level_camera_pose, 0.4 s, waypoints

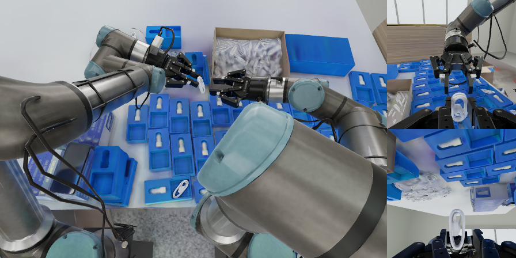R 77 626 465, -91 30 28, -30 0 -96, 42. L 16 620 486, 91 30 -29, -30 0 -95, 27. Camera 849, 1 90 44, 100 -1 0
R519656366409530528470500404042 L504655372591530471470500405027

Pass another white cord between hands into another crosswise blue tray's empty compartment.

R511660369409530528471500404042 L504655372591530471470500405000
